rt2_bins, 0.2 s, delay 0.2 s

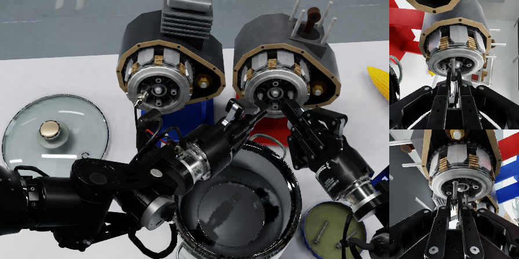R 478 -82 254, 86 52 -5, -24 32 -91, 12. L 478 -31 246, 70 -66 -26, 26 -11 96, 12. Camera 96 67 902, 46 1 -89, 3 -100 0

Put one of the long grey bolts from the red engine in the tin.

0 128 127 128 128 128 128 195 128 128 128 128 128 128 189
